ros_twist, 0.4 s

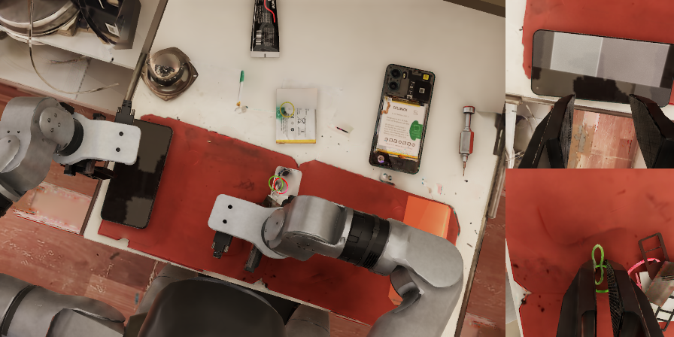R 178 6 17, -2 27 -96, 100 -2 -2, 8. L 215 225 72, 5 -34 -94, -99 -17 1, 40. Camera 101 -11 932, 18 6 -98, 30 -95 0

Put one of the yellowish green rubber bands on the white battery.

right_twist: {linear: {x: 0.002, y: -0.018, z: 0.052}, angular: {x: 0.00, y: 0.01, z: 0.00}}
right_gripper: {position: 0.007}
left_twist: {linear: {x: 0.000, y: 0.000, z: 0.000}, angular: {x: 0.00, y: 0.00, z: 0.00}}
left_gripper: {position: 0.040}
